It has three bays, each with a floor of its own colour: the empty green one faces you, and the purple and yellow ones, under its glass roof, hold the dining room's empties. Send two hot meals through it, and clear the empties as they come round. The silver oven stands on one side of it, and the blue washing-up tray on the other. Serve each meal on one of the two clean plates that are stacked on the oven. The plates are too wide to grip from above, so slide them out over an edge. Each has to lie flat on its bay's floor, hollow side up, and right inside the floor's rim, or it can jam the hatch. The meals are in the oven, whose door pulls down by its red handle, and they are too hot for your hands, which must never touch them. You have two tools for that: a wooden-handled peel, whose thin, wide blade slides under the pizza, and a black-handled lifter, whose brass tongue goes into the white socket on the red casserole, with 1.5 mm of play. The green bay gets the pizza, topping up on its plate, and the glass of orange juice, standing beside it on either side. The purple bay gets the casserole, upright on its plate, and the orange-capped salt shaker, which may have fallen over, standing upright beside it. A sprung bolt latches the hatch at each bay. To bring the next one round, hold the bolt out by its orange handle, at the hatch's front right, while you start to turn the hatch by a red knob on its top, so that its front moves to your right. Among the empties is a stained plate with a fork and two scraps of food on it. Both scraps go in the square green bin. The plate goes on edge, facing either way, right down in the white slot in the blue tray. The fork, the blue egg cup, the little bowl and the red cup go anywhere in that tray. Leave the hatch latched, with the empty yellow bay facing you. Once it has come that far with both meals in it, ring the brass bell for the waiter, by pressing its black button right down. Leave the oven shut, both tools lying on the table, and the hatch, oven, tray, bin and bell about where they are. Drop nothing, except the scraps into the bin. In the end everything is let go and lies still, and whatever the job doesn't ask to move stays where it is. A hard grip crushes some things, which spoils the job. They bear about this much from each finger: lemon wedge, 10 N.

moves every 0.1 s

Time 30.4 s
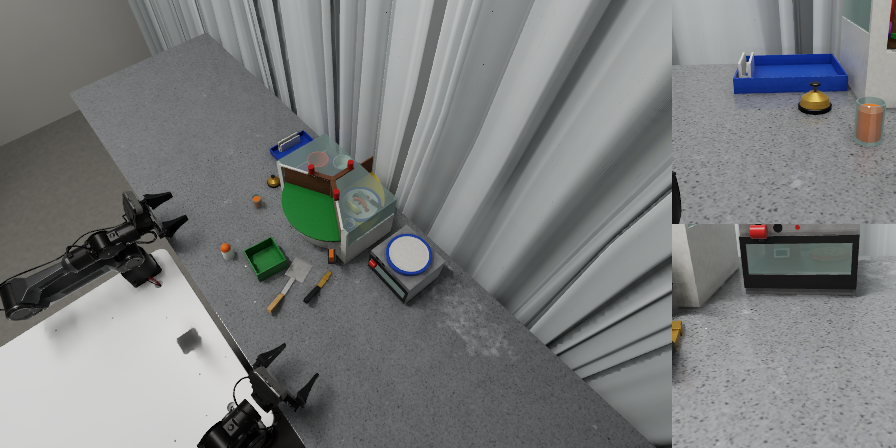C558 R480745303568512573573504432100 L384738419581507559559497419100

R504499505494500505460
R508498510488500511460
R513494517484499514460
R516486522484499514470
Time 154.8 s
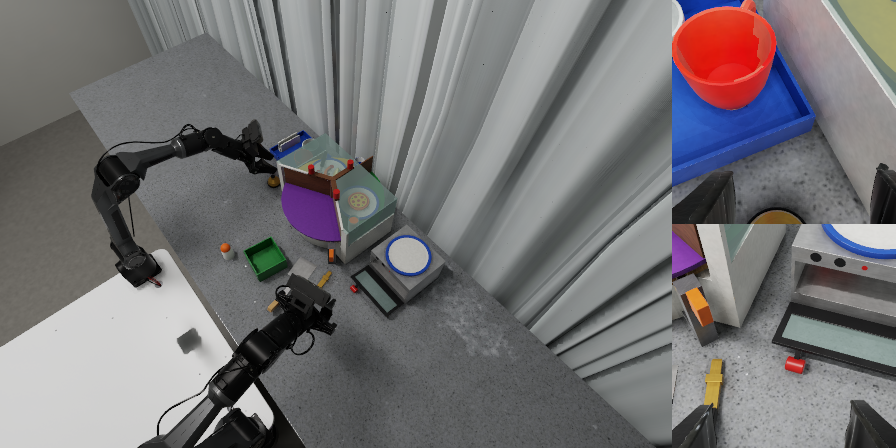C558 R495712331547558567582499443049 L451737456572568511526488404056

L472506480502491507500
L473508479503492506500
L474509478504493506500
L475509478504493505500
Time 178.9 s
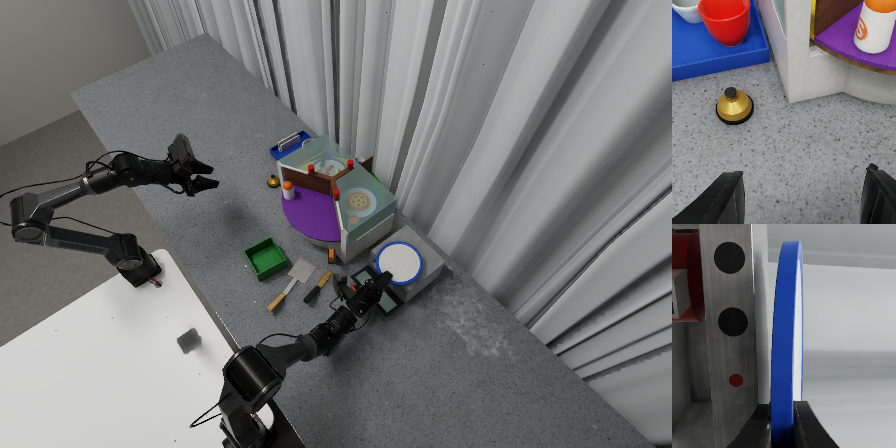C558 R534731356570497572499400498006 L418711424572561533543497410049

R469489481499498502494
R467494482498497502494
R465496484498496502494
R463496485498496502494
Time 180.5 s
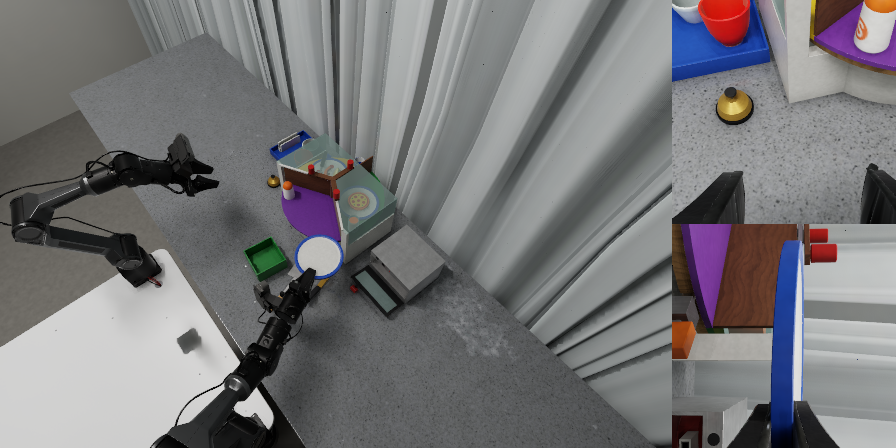C558 R485718354541504591503400503006 L418711424572561533543497410049

R478516540497489501494
R484520543497490501494
R487521545498491501494
R489521543498492501494
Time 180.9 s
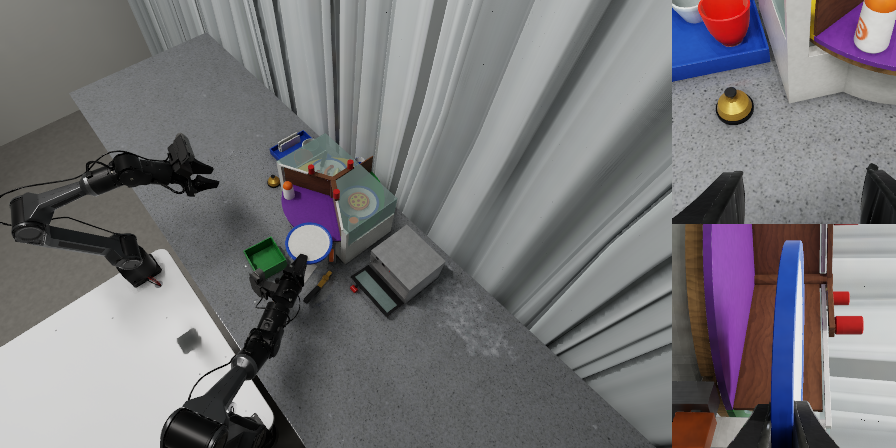C558 R480723366532507595504400506006 L418711424572561533543497410049

R491522541499493500494
R494521538499495500494
R496519534500496500494
R498514526500497499494
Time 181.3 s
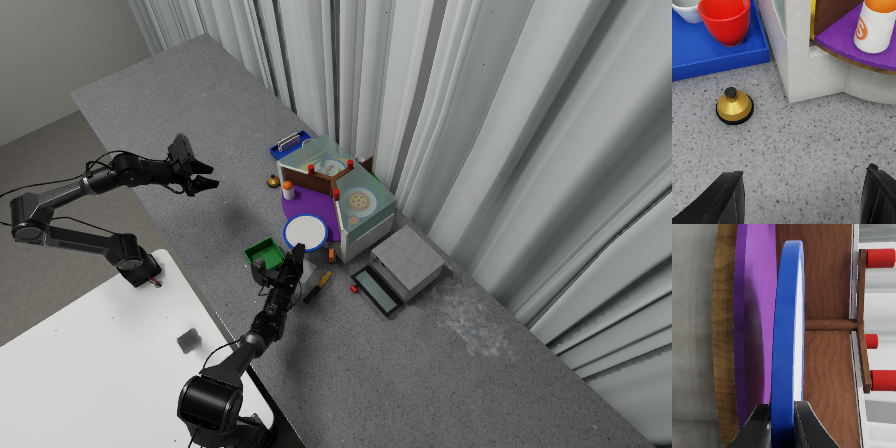C558 R478729377526508596505400507006 L418711424572561533543497410049

R500510521
R502507519
R502506518
R503505515
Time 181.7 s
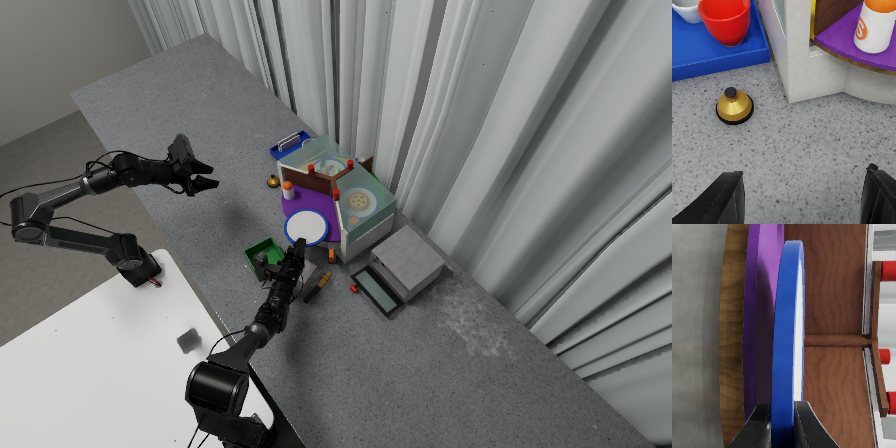C558 R478731382525508596505400507006 L418711424572561533543497410049

R502504512
R502506509
R502507508
R502508508
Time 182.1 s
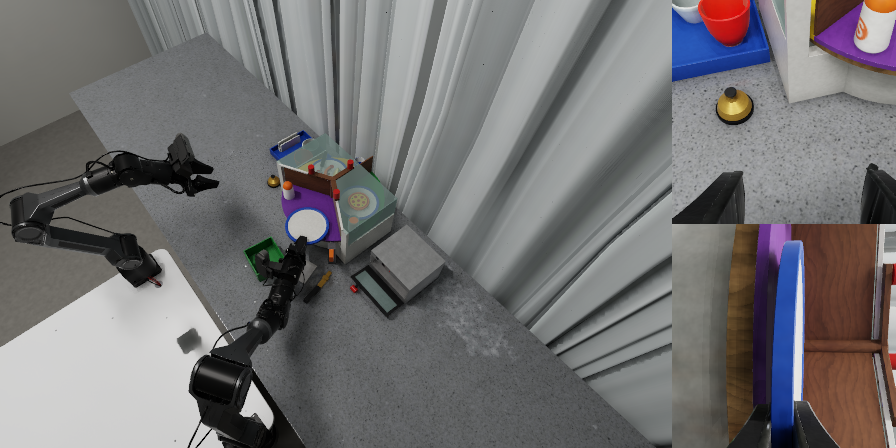C558 R479733385525509596505400508006 L418711424572561533543497410049

R501507507
R501505505502499499494
R500503504
R500502503
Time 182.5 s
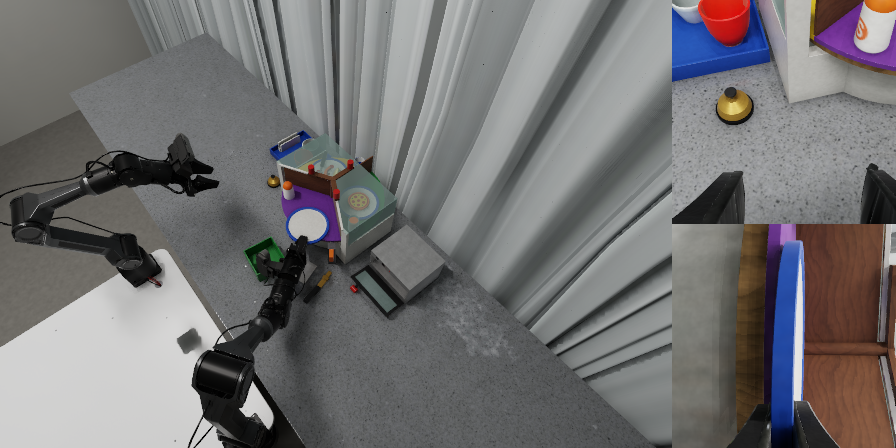C558 R479734386525508597504400507006 L418711424572561533543497410049

R499502502
R499502502
R499502502
R499502502
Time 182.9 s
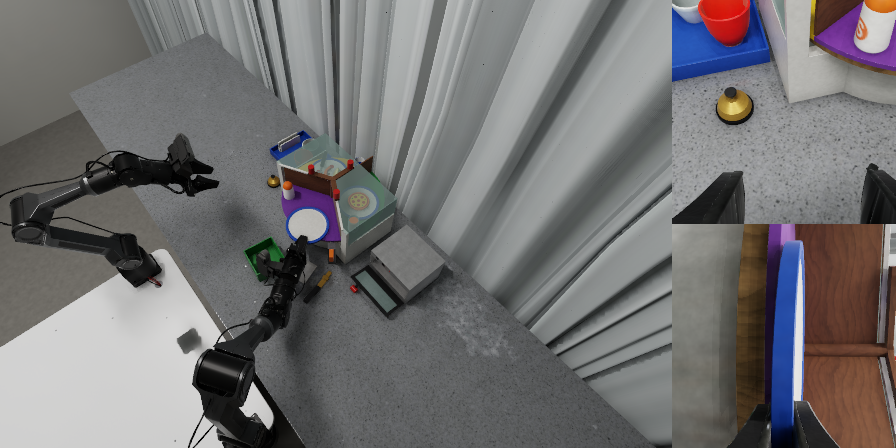C558 R479734386525507597504400506006 L418711424572561533543497410049

hold
hold
R500501501500500500524
R500501500499500500524
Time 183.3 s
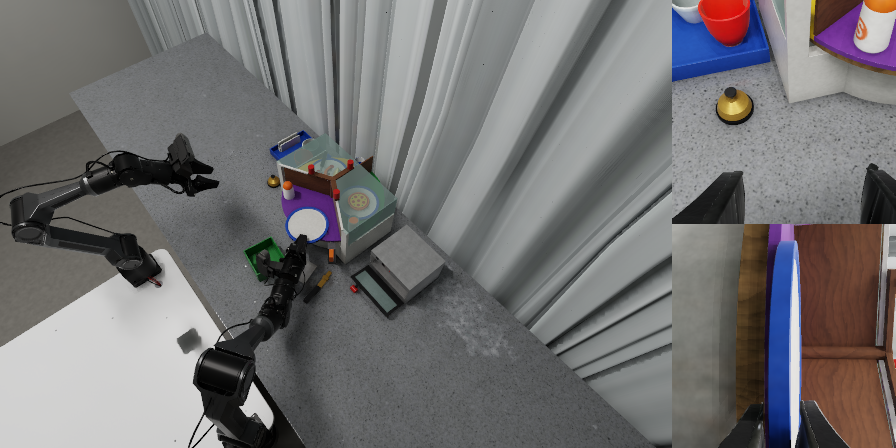C558 R479734386524506597504400505019 L418711424572561533543497410049

R500501500499500500517
hold
hold
hold
hold
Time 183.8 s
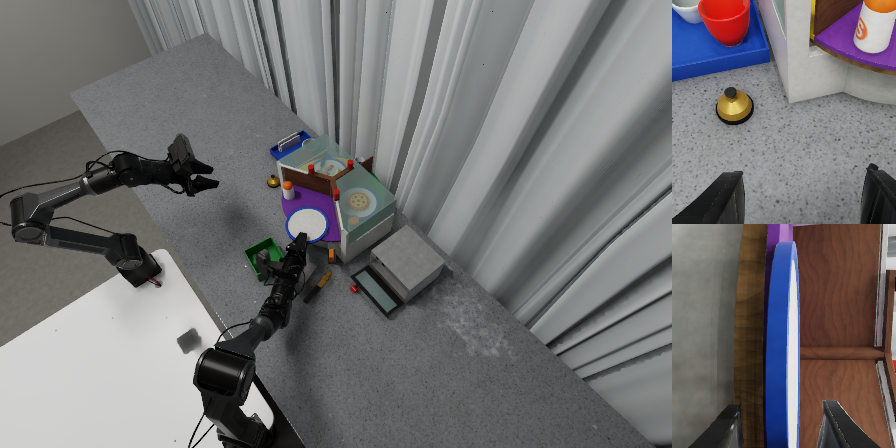C558 R479734386524506597504400506028 L418711424572561533543497410049

R500505499492502502540
R499507499485503503540
R499509498480503505540
R499509497478503506532
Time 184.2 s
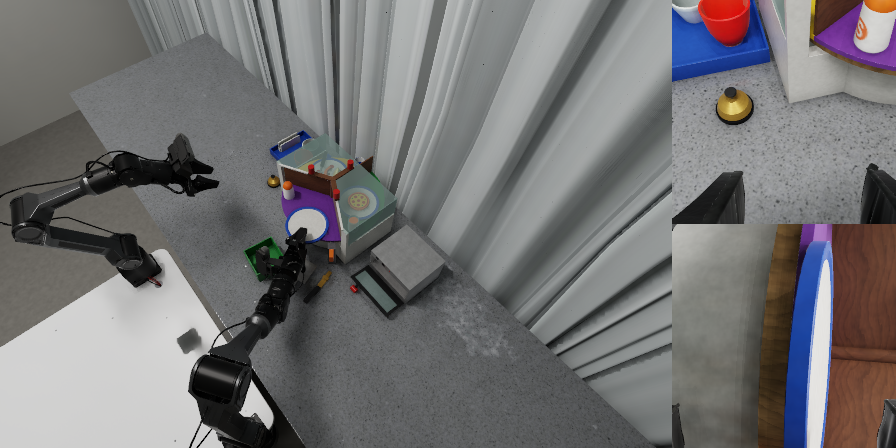C558 R479736387526522594506403521080 L418711424572561533543497410049

R499511495477503507519
R498512494477503508506
R497512493477503509500
R497513492476503510500
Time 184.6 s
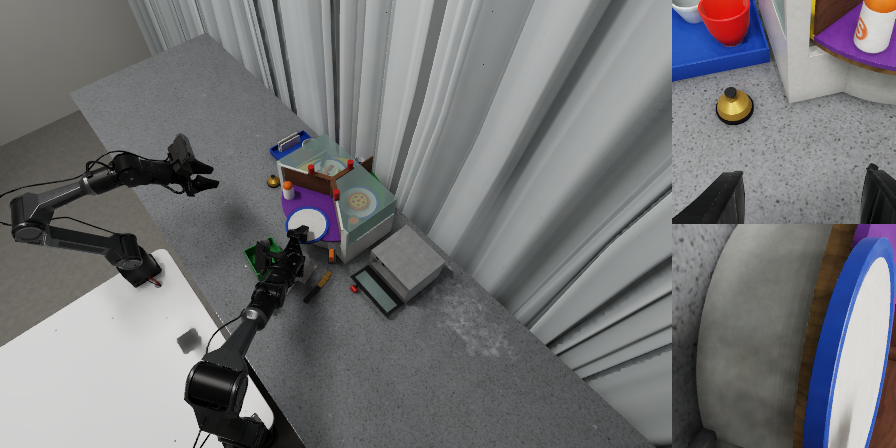C558 R479738387526546585514411544092 L418711424572561533543497410049

R498518493483502507500
R497525494490500504500
R497530496496500502500
R498532497499500501500
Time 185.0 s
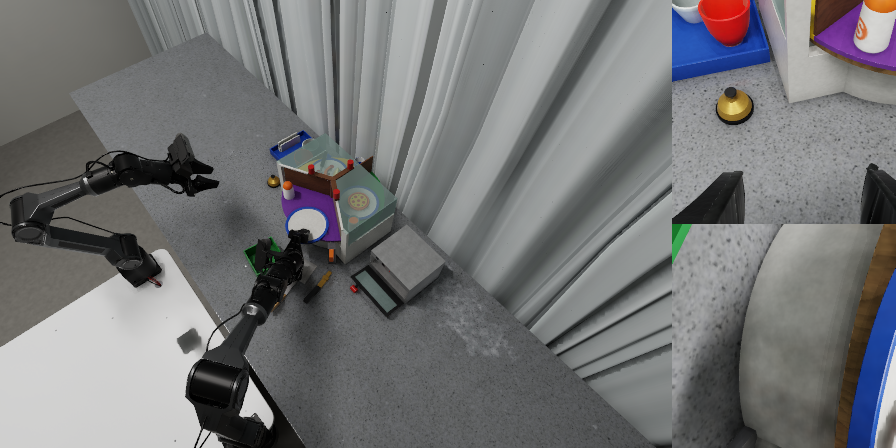C558 R478742386525554580518416551092 L418711424572561533543497410049

R499524497
R499519497
R499518496496500502500
R498518495495500502500
